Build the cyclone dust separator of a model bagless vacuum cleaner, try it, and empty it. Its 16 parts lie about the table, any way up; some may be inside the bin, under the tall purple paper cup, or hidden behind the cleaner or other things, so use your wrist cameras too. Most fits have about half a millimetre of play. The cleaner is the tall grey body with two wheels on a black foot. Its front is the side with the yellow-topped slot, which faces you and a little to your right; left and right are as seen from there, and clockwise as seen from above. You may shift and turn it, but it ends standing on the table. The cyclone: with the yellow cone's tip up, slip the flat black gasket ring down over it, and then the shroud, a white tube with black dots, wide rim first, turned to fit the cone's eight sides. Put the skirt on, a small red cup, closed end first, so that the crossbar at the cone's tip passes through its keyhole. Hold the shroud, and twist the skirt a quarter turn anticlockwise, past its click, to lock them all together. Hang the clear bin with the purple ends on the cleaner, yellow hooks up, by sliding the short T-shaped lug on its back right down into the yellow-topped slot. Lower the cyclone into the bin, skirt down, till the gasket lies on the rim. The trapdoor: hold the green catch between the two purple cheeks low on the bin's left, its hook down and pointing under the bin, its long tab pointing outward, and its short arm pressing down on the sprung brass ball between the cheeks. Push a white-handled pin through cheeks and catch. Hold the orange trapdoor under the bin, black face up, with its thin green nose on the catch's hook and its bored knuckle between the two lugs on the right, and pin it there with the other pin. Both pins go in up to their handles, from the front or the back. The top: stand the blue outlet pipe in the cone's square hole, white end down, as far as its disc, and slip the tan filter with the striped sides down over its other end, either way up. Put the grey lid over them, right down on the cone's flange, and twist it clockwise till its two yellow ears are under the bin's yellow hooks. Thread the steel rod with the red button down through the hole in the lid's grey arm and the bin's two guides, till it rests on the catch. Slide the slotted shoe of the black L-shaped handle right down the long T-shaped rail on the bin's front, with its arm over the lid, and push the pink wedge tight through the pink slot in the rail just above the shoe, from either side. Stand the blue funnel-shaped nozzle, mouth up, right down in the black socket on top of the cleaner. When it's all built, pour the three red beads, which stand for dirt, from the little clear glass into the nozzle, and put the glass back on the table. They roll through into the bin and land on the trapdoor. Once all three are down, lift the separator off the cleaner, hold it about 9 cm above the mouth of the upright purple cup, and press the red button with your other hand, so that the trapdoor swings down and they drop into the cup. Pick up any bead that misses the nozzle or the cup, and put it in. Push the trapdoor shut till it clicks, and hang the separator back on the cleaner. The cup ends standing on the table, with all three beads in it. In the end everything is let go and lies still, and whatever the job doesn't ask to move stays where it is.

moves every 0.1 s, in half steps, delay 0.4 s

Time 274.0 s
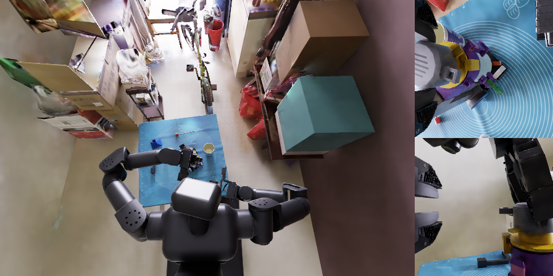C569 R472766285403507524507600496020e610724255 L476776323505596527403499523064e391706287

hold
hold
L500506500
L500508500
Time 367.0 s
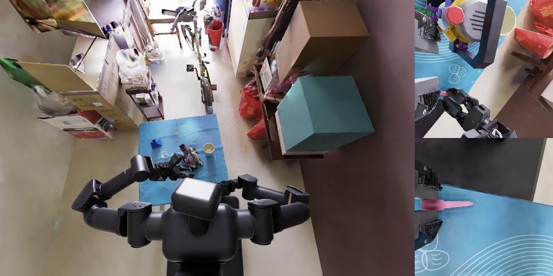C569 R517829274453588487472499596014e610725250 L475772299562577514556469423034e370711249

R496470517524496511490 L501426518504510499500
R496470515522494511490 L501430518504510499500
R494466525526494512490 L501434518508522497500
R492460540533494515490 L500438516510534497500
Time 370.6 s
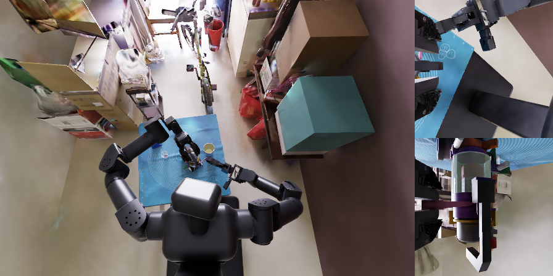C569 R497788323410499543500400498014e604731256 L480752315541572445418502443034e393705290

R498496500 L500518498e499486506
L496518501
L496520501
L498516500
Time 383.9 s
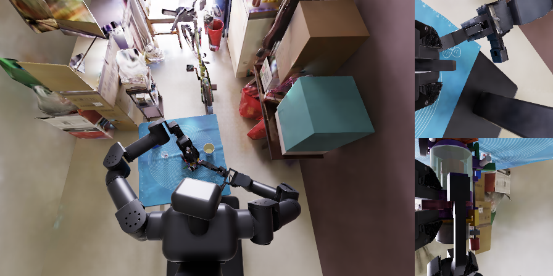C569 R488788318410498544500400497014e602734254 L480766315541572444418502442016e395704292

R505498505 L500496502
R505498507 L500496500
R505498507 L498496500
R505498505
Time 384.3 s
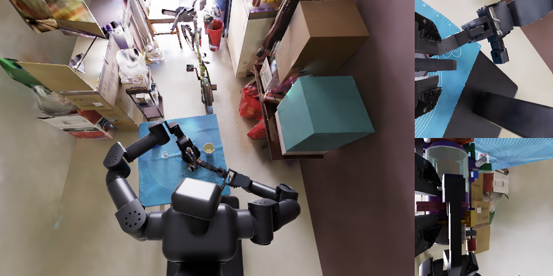C569 R487788316410498543501400498026e601734254 L480766315541572444418502443030e395704292

R503496506
R503498506
R503498506
R503498506
R503498506
R503498506
R503498504
R502498502
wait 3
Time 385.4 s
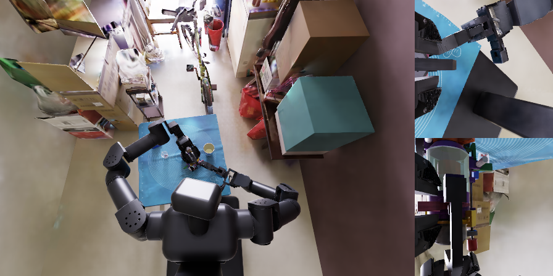C569 R488788317410498543501400498027e601734254 L480766315541572444418502443030e395704292

hold
L495488509
L489478518
R515500494 L482466531
R528500488 L479460535
R543504479 L482462531502486498500
R548504473 L489468522502474498500
R529506479 L484476516500466500500e451470471
R504504489 L484480515500462500500e450472465
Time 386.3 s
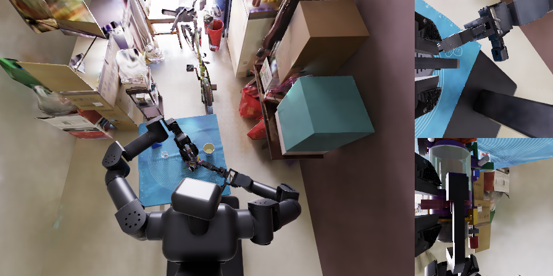C569 R490788317410498544501400497027e603733253 L477761319541571443418501443030e394702292

R495500493 L478490513500462502500
R497502494 L476496514500462500500
R497502494 L474498514500462500500
R497502494 L470502515500462500500
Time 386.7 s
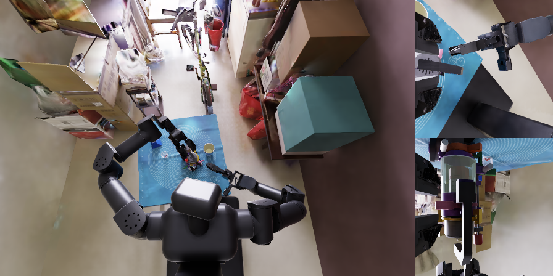C569 R497788314410498544501400497027e607729251 L474755323552571453431502428031e388698288

R497502494 L468508515500462500500
R499504496 L464514515500462500500
R499504496 L462518514500462500505
R499504496 L460520514500462500505
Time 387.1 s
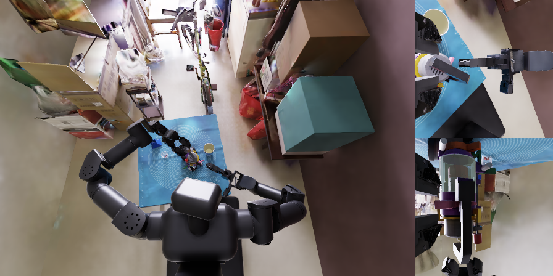C569 R497788314410498544501400497027e607729251 L469754327563571469454502411031e378694278

R499504496 L458524514500462500506
R500504498 L456528517498462498500e479506451
L454534515498462498506e483506452
L454536515500462500505
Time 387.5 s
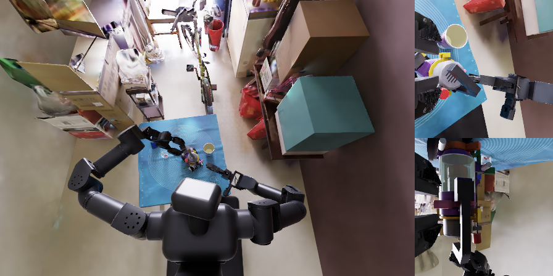C569 R497788313410498544501400497027e607729251 L462756330569571488481503402032e371693268

L451538513498462500505
L452540515498462500500
L450544516498462500506
L449546514498462500505
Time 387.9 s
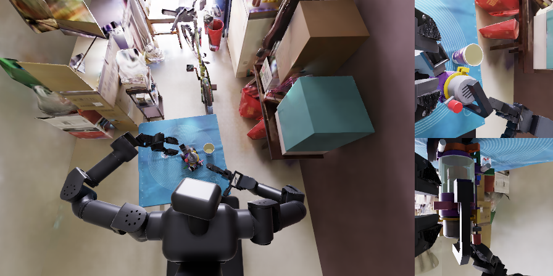C569 R497788313410498544501400498027e607729251 L453762335570571508509503400038e367693258

L447548514498462500507
L449550512498464498505
L449550514498462498505
L445552514498462500500
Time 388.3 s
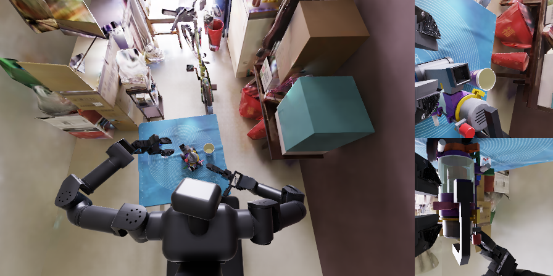C569 R497788313410498544501400498027e606729251 L443769339565570528537503407043e365692251

L447550514498462500500
L447552514498462500500
L451552513498462500500
L453554513498462498500
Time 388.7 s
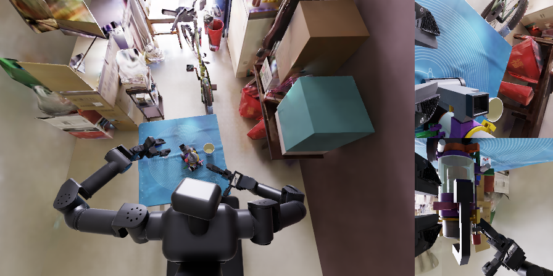C569 R497788313410498544501400498027e606729251 L432778343556570545561502421049e364692247

L457552512498464498500
L455554511498462500500
L459552512500462500500
L461552512500462498500
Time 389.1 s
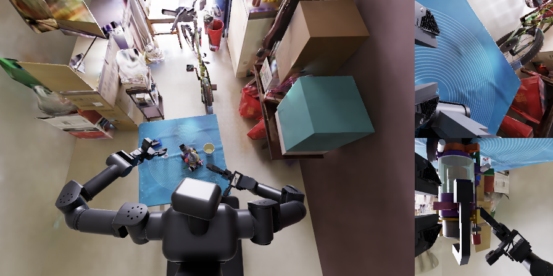C569 R497788313410498544501400498027e606729251 L421787347541570559581502441050e364694247

L463552512498464498500e513542506
L465552511498464500500e515546506
L467548511498462498500
L471548510500462498500
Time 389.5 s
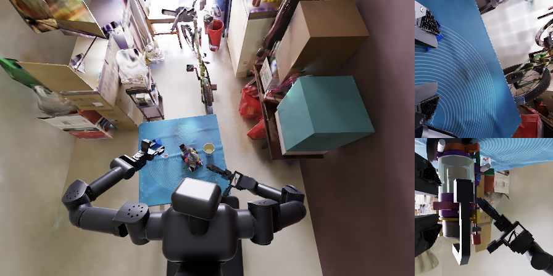C569 R497788313410498544501400498027e606729251 L412797351523570568594502466050e365698248

L474544514500462500500
L479542509500464498500
L489526508500478498500
L491524505500480500500
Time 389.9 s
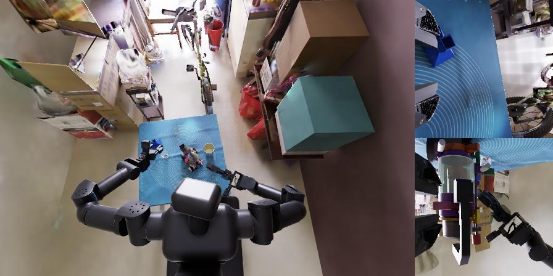C569 R497788313410498544501400498027e606729251 L404806354504570571600501493050e368706251

L487522508500476500500
L495524505500480498500
L495514505500486500500
L496512503500486500500
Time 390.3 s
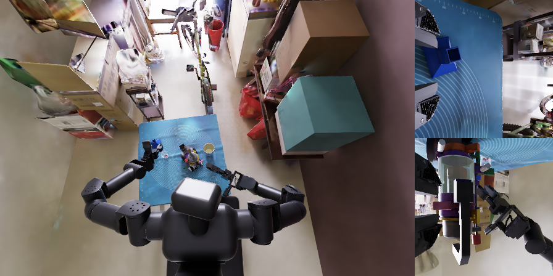C569 R497788313410498544501400498027e606729251 L400813356489570571599501515050e372713254

L497512505500486500500
L498514502500488500500
L496512503500488500500
L496512503500488500500
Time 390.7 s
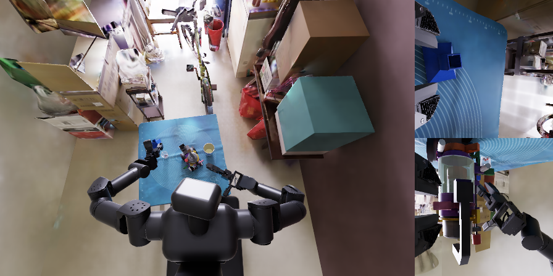C569 R497788313410498544501400498027e606729251 L398816357480570568596501528050e375718256

L496512503500488500500
L498510502500492500500
L500506500
hold
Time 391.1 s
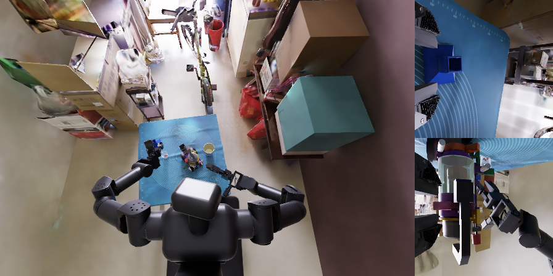C569 R497788313410498544501400498027e606729251 L397818358474570566593501536050e378721257

hold
hold
L493512509
L491522520
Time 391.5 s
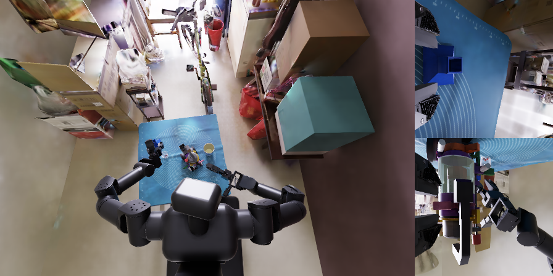C569 R497788313410498543501400498027e606729251 L397820359471570565592501540050e380723258

L494514515
L496512515498500498500
L494514517
L495512519
L498508512
L499508508
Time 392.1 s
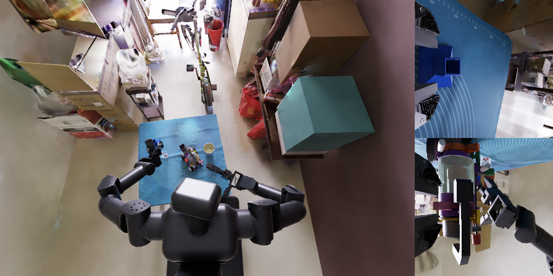C569 R497788313410498543501400498027e606729251 L395823361471570565591501540050e382725260

L497508509
L497508509
L499504506
L501504506
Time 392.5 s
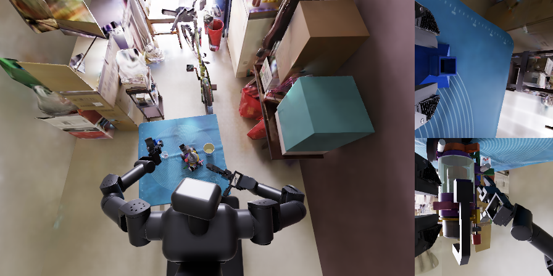C569 R497788313410498543501400498027e606729251 L394825364471571565591501541050e384726262

L501506506
L499508506
L499506504
hold
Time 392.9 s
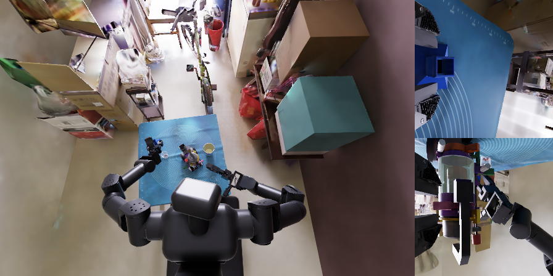C569 R497788313410498543501400498027e606729251 L394827365471571565591501541050e385727263

L502500502500500500460
L502500502500500500460
L502500502500500500460
L500500500500500500473
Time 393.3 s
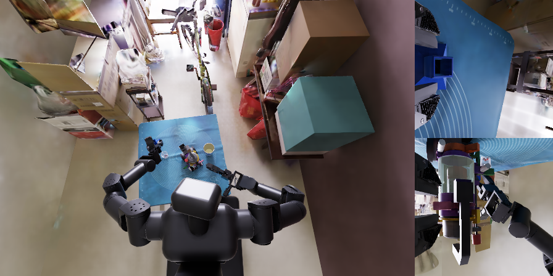C569 R497788313410498543501400498027e606729251 L393828366471571565591501541050e386727263

L500500500500500500473
L500500500500500500473
hold
hold
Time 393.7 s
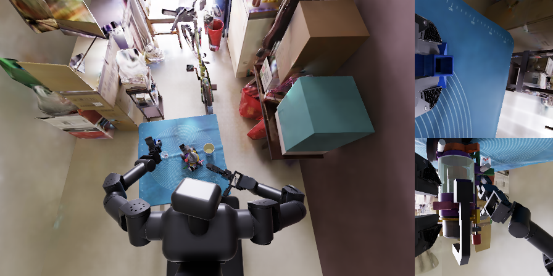C569 R497788313410498543501400498027e607729251 L393828366471571565591500541028e386727263

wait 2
R515474504507502505500 L500490500
R530448510512502510500 L500480500
R534446511511502508500 L500474500
R536446509511502508500 L498472502
R540440510514502510500 L498472502
R538448511511502508500 L499474504
R532440513514502512500 L500464502499498496490
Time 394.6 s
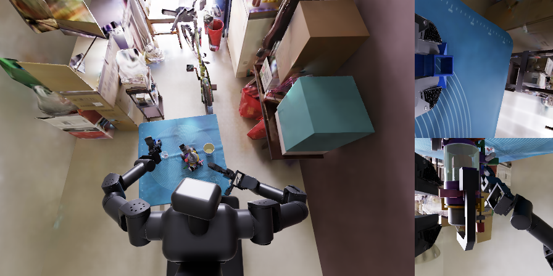C569 R501782314411492544505400493027e609727251 L394826366471571564591500541028e385726263

R533428517518504515500 L502454502497498492490
R513442522518504513500 L503436504496496484490
R491458522514502510500 L506424501495494481490
R484470516511502508500 L505432503498494484490
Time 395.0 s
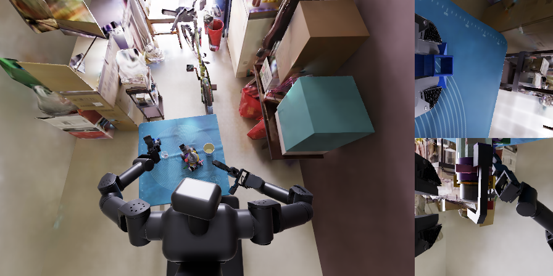C569 R508771316412482544513402484027e612722250 L394821366471571564591500541028e382723262

R493484509507502505500 L512436500495494482490e479474483
L519434493493494479490
L519424495494494477490
L512454498498496486490
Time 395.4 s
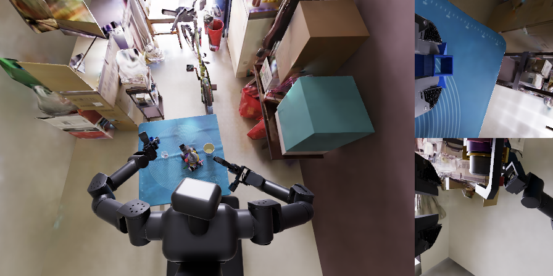C569 R510760319415469543521406473027e613721251 L395809365477576560589492544028e376716260

L516454498498496486490
L528446486493494481490
L531430491495494479490
L537432488494494477490
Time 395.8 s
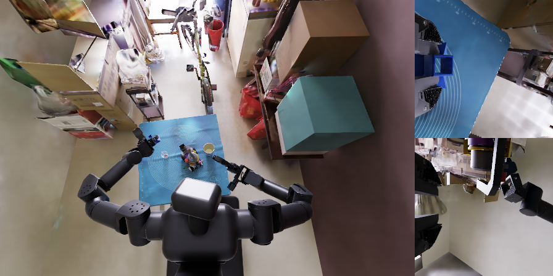C569 R509759320416467542522407472027e612722251 L398797364486582556585481549028e372710257

L540438484493494477490
L540440486495494479490e492488487
L544442483495494479490e494492489
L547448479493492477490
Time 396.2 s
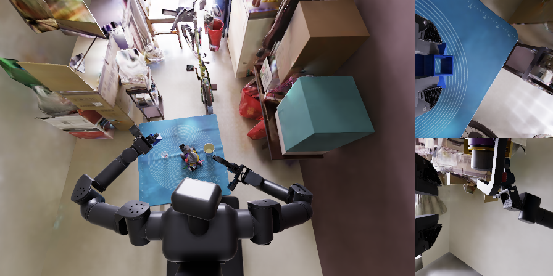C569 R509759320416467542522407471027e612722251 L404786361496586551579472554028e369706255

L547448479493492477490
L527468490498496488490
L528470488498496488490
L545464477493494481490
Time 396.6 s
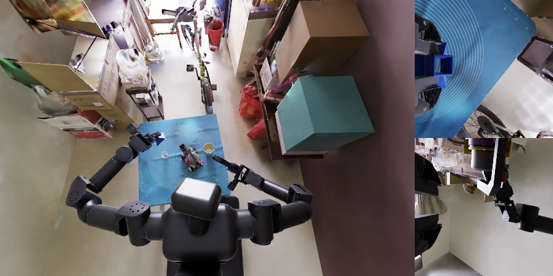C569 R509759320416467542522407471027e612722251 L414775357508588546571462559028e368703253

L553454476493494477490
L530472487496496486490
L530476485496496488490
L547468477493494481490
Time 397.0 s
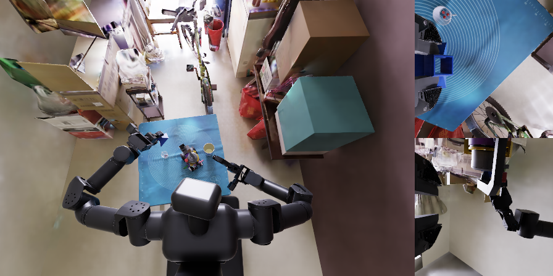C569 R509759320416467542522407471027e612722251 L422767353517588543563456564028e367700252

L559460473493494479490
L532474487498496488490e501510494
L534476485496496486490e501514494
L549472477493494481490
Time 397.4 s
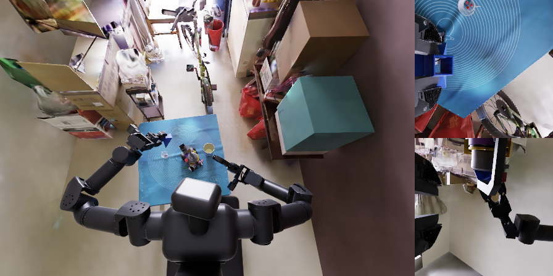C569 R509759320416467542522407471027e612722251 L430761349527588540555452568028e366699251

L563464472494494477490
L538478484498496486490
L536480483496496486490e508526497
L549472479493494481490e512540496
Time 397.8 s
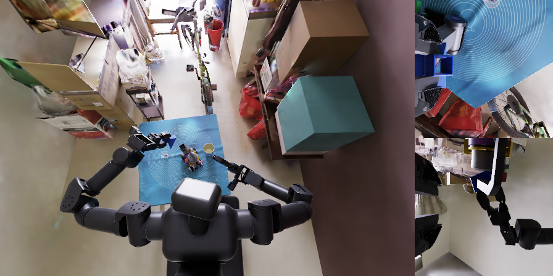C569 R509759320416467542522407471027e612722251 L439755345536585538546449573028e366700250

L564468470492494475490
L563470472492492475490
L563472472492492475490e525564494
L559476473493494477490e531572493
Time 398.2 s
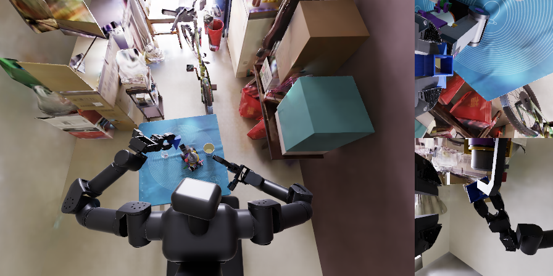C569 R509759320416467542522407471027e612722251 L448750341545582536536446576028e367703250

L559480473492494475490
L563482472492492473490
L551488476493494479490e541566488
L553492474492492475490e551576478
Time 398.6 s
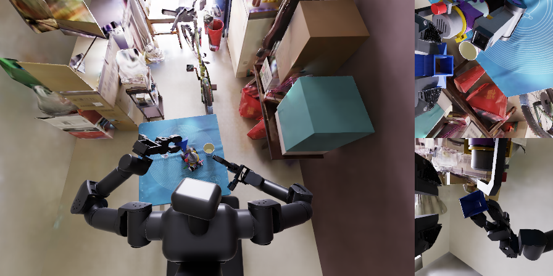C569 R509759320416467542522407471027e612722251 L461744335557575534522446581028e371713249

L561496475491488469490
L543500479493494479490
L539510480493494477490e557560459
L549516479491490469490e579576436
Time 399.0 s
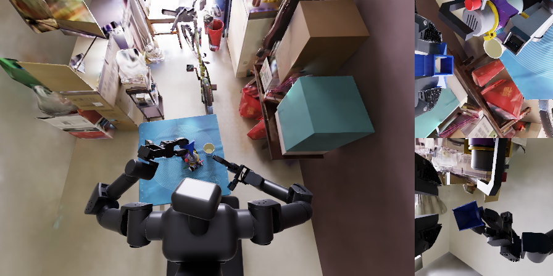C569 R509759320416467542522407471027e612722251 L473741330567566533509448585028e378726247

L537516478491494479490
L524520486493494483490
L525526490495494479490e566540438
L526534484491494479490e579544432
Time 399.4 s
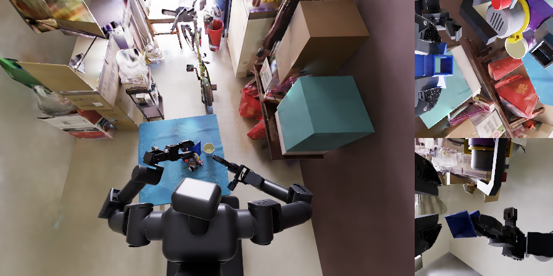C569 R509759320416467542522407471027e612722251 L482741326577554535494452588028e388738240

L515520492494494487490
L507516495497496490490
L506518499497496490490e550516466
L506520497495496491490e560520467
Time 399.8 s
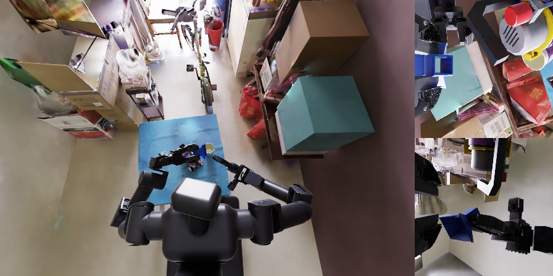C569 R509759320416467542522407471027e612722251 L489746323583544535484458590028e400746229

L504514499497496492490
L502512500499498494490
L502510500
L504510497497498496490e526506484
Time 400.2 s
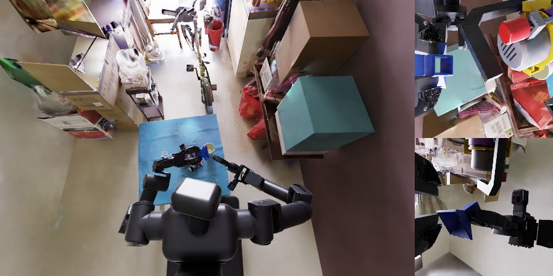C569 R509759320416467542522407471027e612722251 L491749322585539536479463590028e409750222

L504508497497498494490e530506483
L504510499499498494490
L500508500
hold
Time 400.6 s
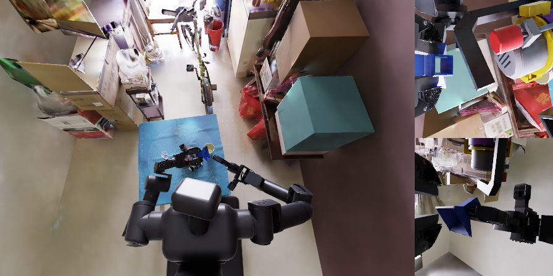C569 R509759320416467542522407471027e612722251 L492752322586536536476465591028e413751218

hold
hold
hold
R487496506
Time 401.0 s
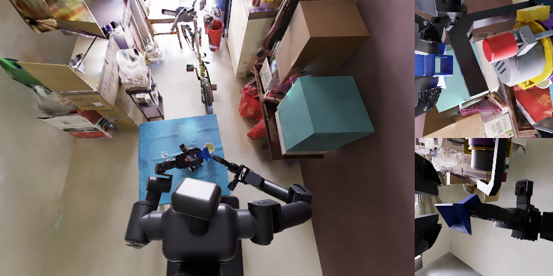C569 R509759320416467542522407471027e612722251 L492753321587534537475466591028e417752216

R475492512
R479490511
R483488511
R481490511
R479488511
R485490508
